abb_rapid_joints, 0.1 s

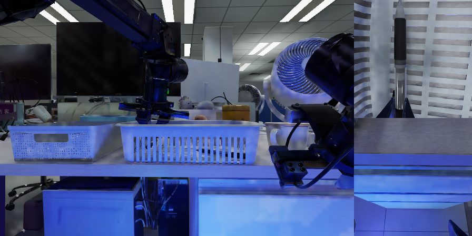R joints 25 81 15 20 19 20, 285 -222 -9, 71 -1 -70, -2 -100 0, 86. L joints -32 145 136 -71 -16 -29, 466 57 40, 26 13 -96, -2 -99 -14, 9. Camera -31 -9 103, 100 1 -2, 1 -100 0
T_ROB_R: MoveAbsJ [25.4,80.6,14.7,20.0,19.5,20.4], vmax, fine, tool0;
T_ROB_R: g_MoveTo 86.4;
T_ROB_L: MoveAbsJ [-32.4,144.7,136.4,-70.7,-15.7,-28.6], vmax, fine, tool0;
T_ROB_L: g_MoveTo 9.0;

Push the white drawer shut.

T_ROB_R: g_MoveTo 87.8;
T_ROB_L: MoveAbsJ [-33.1,136.5,133.8,-70.3,-16.4,-29.6], vmax, fine, tool0;
T_ROB_L: g_MoveTo 0.0;
